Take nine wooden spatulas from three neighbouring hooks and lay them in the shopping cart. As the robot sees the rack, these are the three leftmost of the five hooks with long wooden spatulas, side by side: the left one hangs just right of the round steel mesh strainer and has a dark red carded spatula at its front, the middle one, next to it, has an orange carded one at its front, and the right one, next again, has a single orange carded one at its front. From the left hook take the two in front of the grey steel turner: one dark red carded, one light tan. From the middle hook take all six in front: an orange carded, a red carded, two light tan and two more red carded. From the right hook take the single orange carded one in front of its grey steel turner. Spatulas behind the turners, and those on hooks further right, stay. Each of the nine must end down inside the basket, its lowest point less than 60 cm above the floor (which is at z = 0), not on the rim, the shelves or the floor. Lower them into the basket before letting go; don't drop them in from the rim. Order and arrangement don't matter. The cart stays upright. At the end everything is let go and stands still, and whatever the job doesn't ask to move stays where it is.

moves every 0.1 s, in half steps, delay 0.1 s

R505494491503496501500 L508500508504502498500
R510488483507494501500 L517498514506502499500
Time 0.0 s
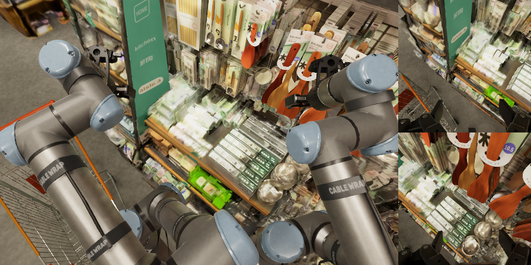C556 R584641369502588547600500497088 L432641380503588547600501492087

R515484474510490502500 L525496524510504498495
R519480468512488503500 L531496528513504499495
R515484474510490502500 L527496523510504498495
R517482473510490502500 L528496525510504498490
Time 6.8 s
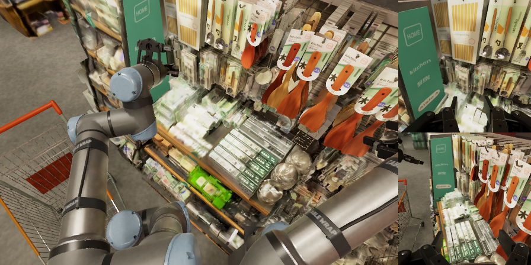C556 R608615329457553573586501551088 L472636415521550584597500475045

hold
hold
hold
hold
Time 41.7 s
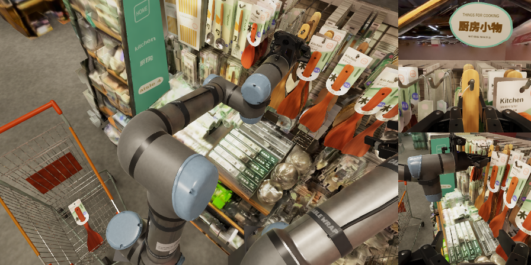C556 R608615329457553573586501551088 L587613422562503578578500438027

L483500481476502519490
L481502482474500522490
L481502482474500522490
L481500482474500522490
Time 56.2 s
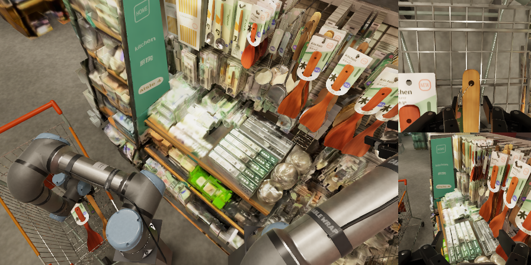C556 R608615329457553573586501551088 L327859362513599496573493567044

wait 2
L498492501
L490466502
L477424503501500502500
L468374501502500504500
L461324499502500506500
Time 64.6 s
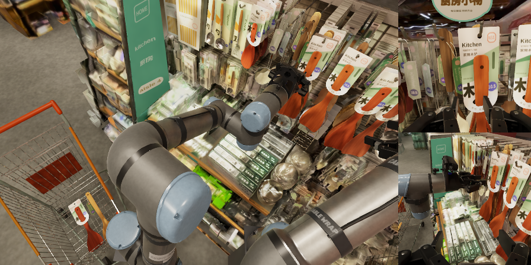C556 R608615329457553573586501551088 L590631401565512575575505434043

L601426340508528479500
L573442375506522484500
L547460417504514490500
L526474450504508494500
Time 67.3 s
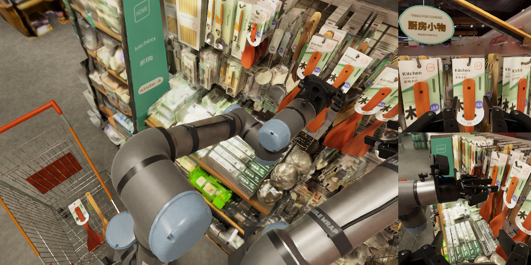C556 R608615329457553573586501551088 L607620380575501566566502425043

L590506579
L559506553
L534506529
L518506516
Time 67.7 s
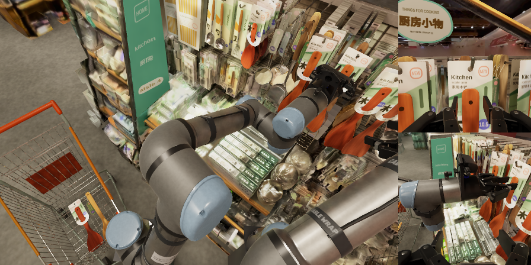C556 R608615329457553573586501551088 L618620389575500566566501425043

L509504507
hold
L497500497
L493500494
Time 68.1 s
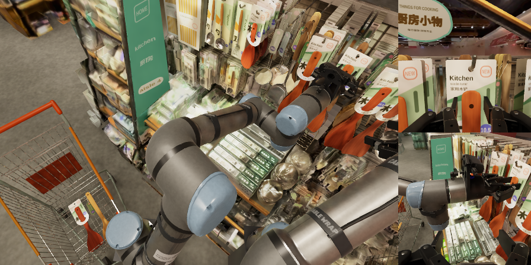C556 R608615329457553573586501551088 L621621391575500566566501425043

L493500494
L493498494
L496496495
L497496497
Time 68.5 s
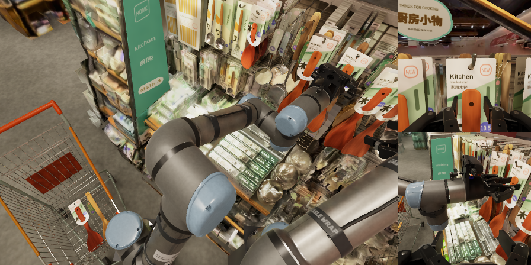C556 R608615329457553573586501551088 L620621391575500566566501425043

hold
hold
hold
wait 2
L503500501500500500460
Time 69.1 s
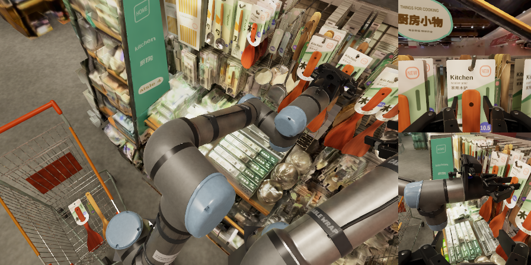C556 R608615329457553573586501551088 L620621391575500566566501425043

L503500501500500500460
L503502501500500500460
L503504501
L500504500498500501470
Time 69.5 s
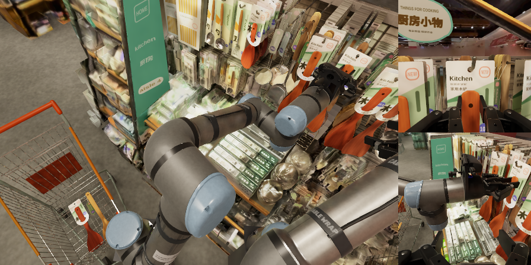C556 R608615329457553573586501551088 L620620391575500566566500425030

L500504500498500501470
L500504500498500501470
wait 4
L496496495495498504490
L492490491491498508490
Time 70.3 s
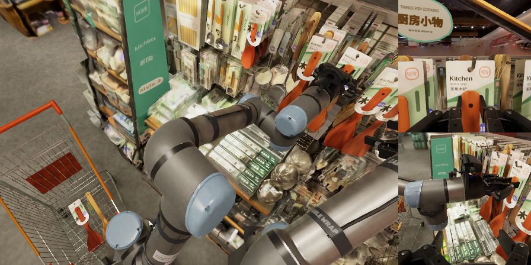C556 R608615329457553573586501551088 L620620391575500566566500425030

L487490486484496513490
L485490480481496517490
L482490477477496518490
L481490476476496519490
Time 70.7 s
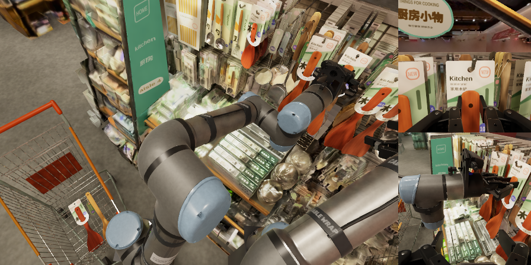C556 R608615329457553573586501551088 L619620390574508567567499426030

L481490476476496519490
L481490476476496519490
L481488476476494519490
L481488476476494519490
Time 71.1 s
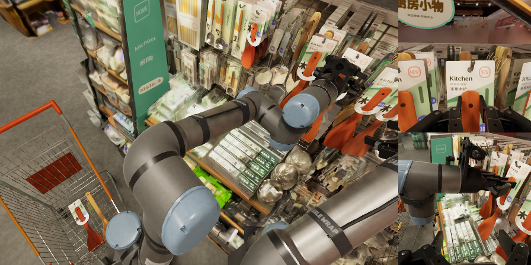C556 R608615329457553573586501551088 L617620387572521566568497427030

L481486476477494516490
L481484476478496516490
L482480477481496512490
L482476477485498511490
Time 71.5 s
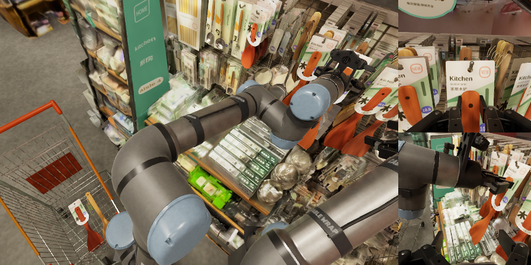C556 R608615329457553573586501551088 L615619384568533565570495429030

L482472479488498507490
L483470481492498506490
L482470479
L481470480
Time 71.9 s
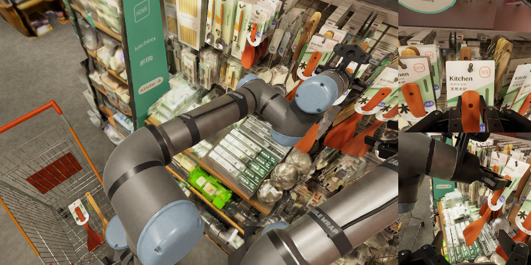C556 R608615329457553573586501551088 L613617382566540564571494430030

L477474473
L474476470
L470482465
L469488463
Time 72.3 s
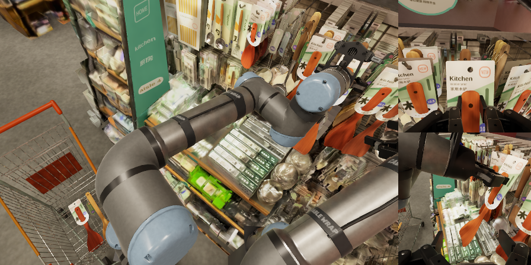C556 R608615329457553573586501551088 L611615380565541564572494430030

L468490461
L468492459
L468492459
L466492460
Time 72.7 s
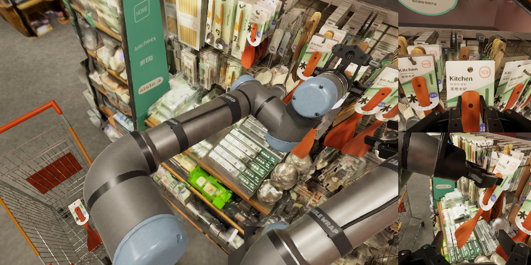C556 R608615329457553573586501551088 L607614375565541564572494430030

L466492460
L466492462
L474492470
L477494471
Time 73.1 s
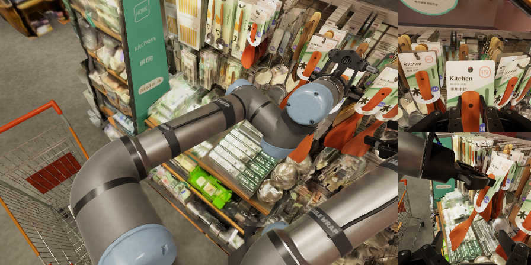C556 R608615329457553573586501551088 L603614371565541564572494430030

L477494473
L478494474
L478494474
L479492476
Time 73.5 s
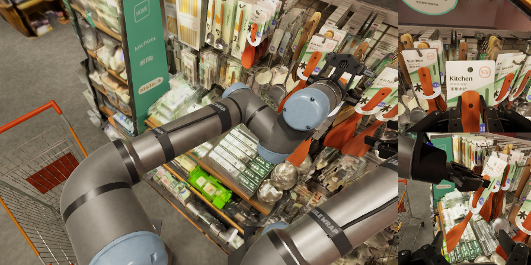C556 R608615329457553573586501551088 L601614367565541564572494430030

L481492476
L482492479
L485494480
L486494482
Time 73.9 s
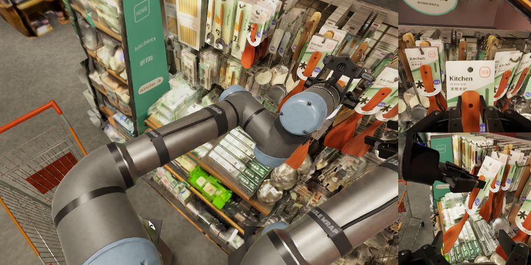C556 R608615329457553573586501551088 L599613365565541564572494430030

L486494482
L487494484
L487494486
L488494488
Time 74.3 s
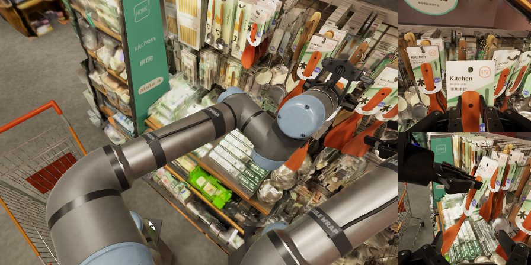C556 R608615329457553573586501551088 L597613363565541564572494430030

L489494489
L492494491
L492494491
L492494491
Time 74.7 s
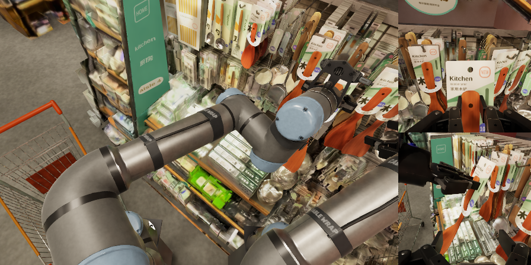C556 R608615329457553573586501551088 L596613362565541564572494430030

L492496491
L492496491
L492496492
L492494492
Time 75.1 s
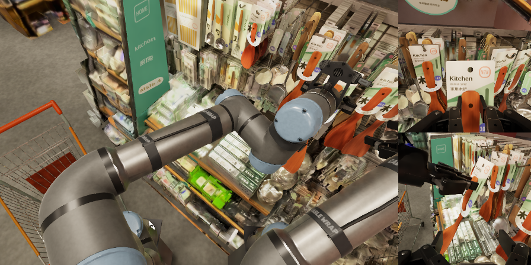C556 R608615329457553573586501551088 L596613361565541564572494430030

L492494492
L494494492
L494494492
L494496492
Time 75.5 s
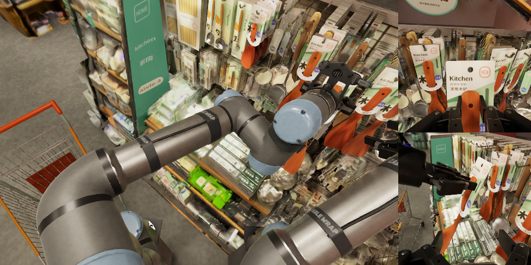C556 R608615329457553573586501551088 L595613360565541564572494430030

L494496492
L495496493
L496494495
L497494497
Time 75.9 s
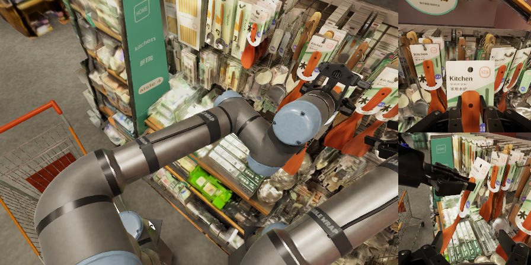C556 R608615329457553573586501551088 L595613360565541564572494430030

L497494497
L497496499
L497496499
hold
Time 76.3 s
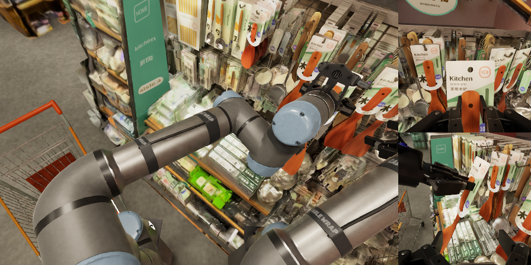C556 R608615329457553573586501551088 L594613359565541564572494430030

hold
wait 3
L499504507
L490514528499496503490
L477526558499492507490
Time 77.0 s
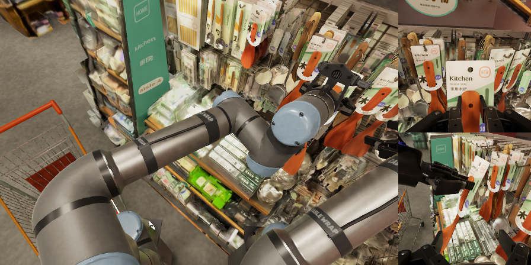C556 R608615329457553573586501551088 L594612359566540564572494430030

L459544598498486512490
L435566638496480517490
L408586678495474519490
L378604713493468525490
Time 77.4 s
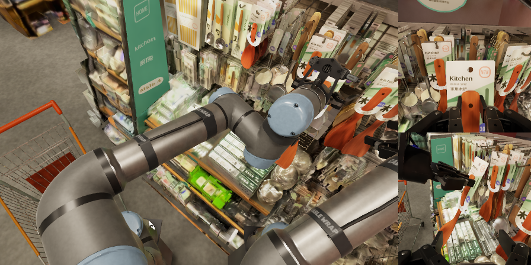C556 R608615329457553573586501551088 L590617369561543567575496434030

L395586673493474520490
L368598691492470523490
L333612710489466524490
L360592671489472520490
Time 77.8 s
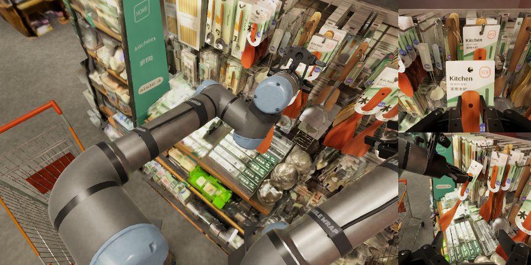C556 R608615329457553573586501551088 L576628392548550572583502444030

L317610693486466523490
L358584641488474518490
L308606666485468521490
L349582625487474516490
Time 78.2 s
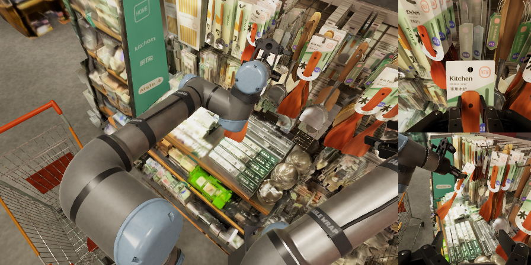C556 R608615329457553573586501551088 L559638412535556575588506454030

L287608654483466520490
L332586615487474514490
L265612637480466519490
L315588601484474513490
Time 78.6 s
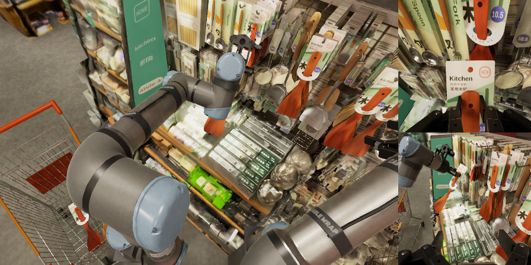C556 R608615329457553573586501551088 L535650431520563575593511466030

L243616616477466516490
L299590585481474512490
L226618592476464515490
L284592566481472510490
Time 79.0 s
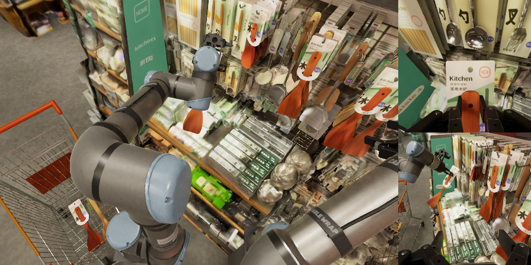C556 R608615329457553573586501551088 L509662444507570571596515476030

L212620564474464511490
L275594543480472509490
L206620534473464509490
L271592519479472507490
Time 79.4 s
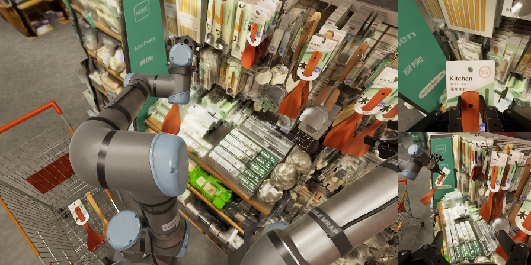C556 R608615329457553573586501551088 L478674452494576565598518488030

L202618500472464505490
L269592494477472503490
L206618468470464502490
L274592470477472501490
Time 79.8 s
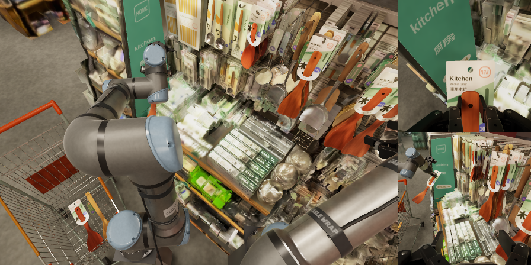C556 R608615329457553573586501551088 L447686454484582555598520499030

L215614438471464497490
L284588446478472499490
L229610409472466495490
L294586425479474496490
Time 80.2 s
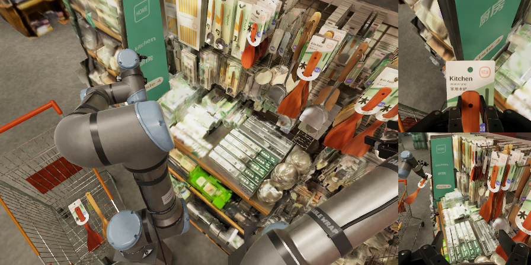C556 R608615329457553573586501551088 L416698449477587544597520510030

L246608384475466491490
L310584405480474493490
L270602363476466489490
L328578391481474491490
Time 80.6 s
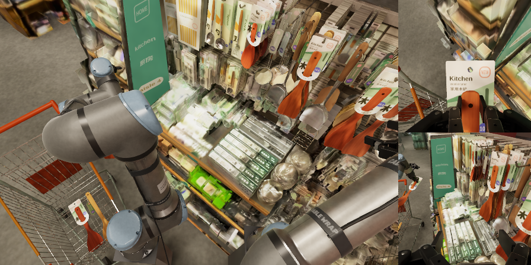C556 R608615329457553573586501551088 L389709438475591532596519521030

L294596348479468485490
L347574380484474487490
L320592337480468484490
L309602301479464481490
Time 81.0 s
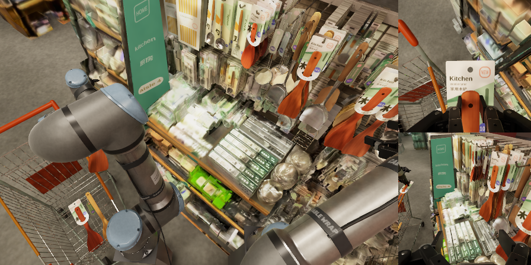C556 R608615329457553573586501551088 L366719422476595522594517531030

L346586331482470484490
L342592302482466479490
L353594287484464477490
L388574328488472481490
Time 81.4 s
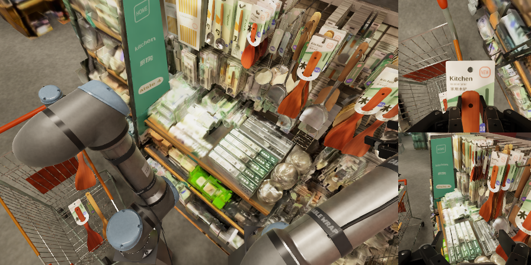C556 R608615329457553573586501551088 L345730401480597511590513542030

L393578311489470479490
L406578305491470478490
L415578295491468478490
L427576297492468477490
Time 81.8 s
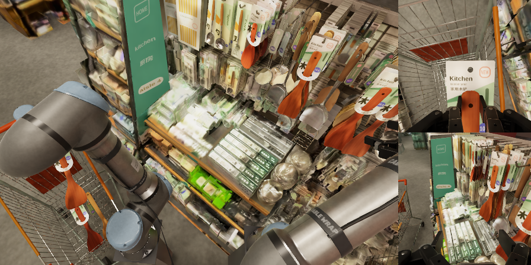C556 R608615329457553573586501551088 L331739378488599504584508553030

L444568311493472479490
L459558337497476482490
L472546368497480484490
L482534406497486488490
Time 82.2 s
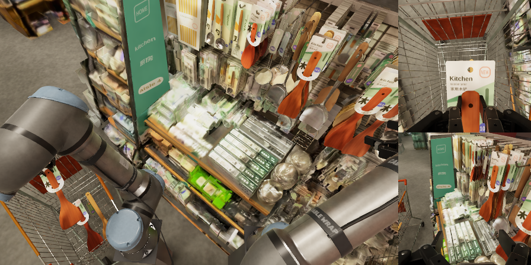C556 R608615329457553573586501551088 L323747355496600501578503563030

L490524441499490492490
L496514465500494496490
L499510483
L501506491
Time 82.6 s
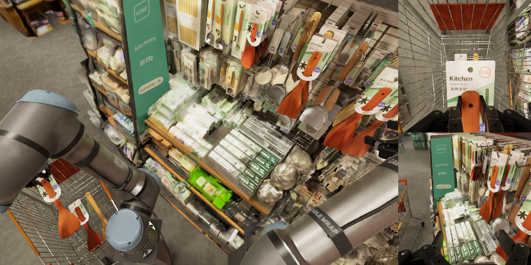C556 R608615329457553573586501551088 L321750347499600500575500567030

L500504496
L501502497
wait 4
L496508502
L482532503497500499490
L461568506
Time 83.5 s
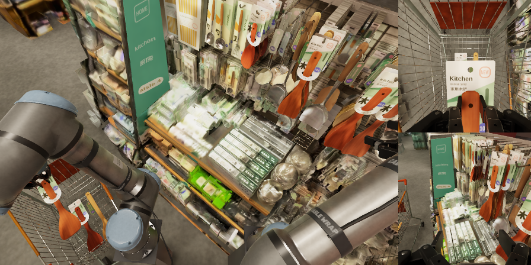C556 R608615329457553573586501551088 L322751346500600501574500567030

L438612507497500497490
L421662509
L415712510497500497490
L418756507494500496490
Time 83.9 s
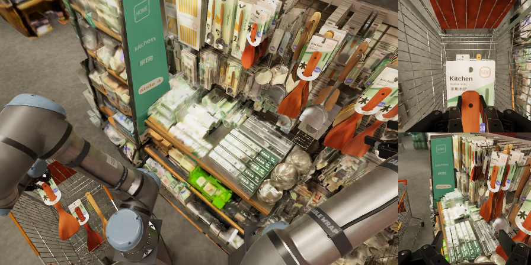C556 R608615329457553573586501551088 L315763347501600499574499567030

L438710502
L452736499495500498490
L469760494494500496490
L481710495
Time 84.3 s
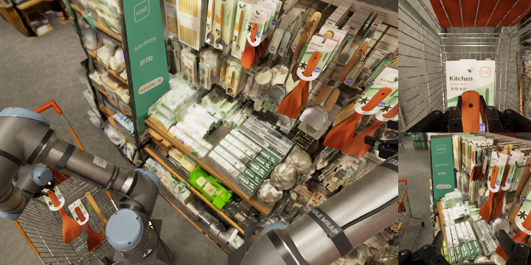C556 R608615329457553573586501551088 L307791347503600497574500567030

L493736490
L512748486497500497490
L527762482
L528706484
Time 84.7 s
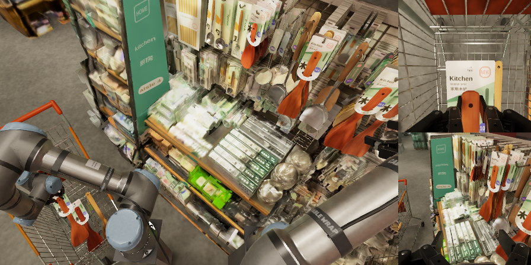C556 R608615329457553573586501551088 L306820346505600496574500567030

L536692483497500497490
L539664484
L534630488
L525590492
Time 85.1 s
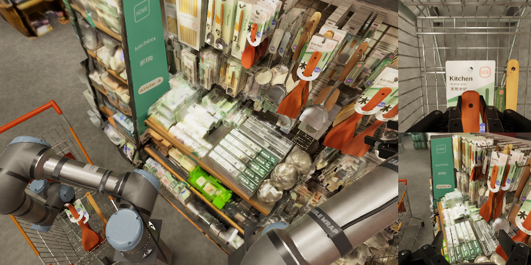C556 R608615329457553573586501551088 L310844344506600494574500567030

L515554494
L507528497
L502514499
L499506498
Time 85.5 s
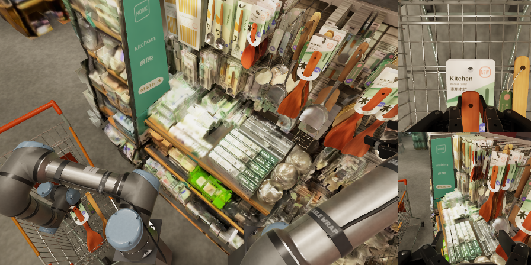C556 R608615329457553573586501551088 L313853343506600494574500567030

hold
hold
hold
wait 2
L500500500500500500514
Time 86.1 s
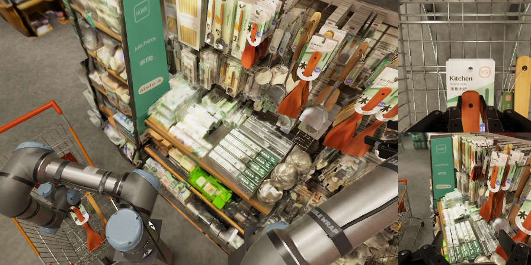C556 R608615329457553573586501551088 L312854343506600494574500567030

L501500502500500500514
L501500502500500500514
L501500502500500500514
L501500502500500500510
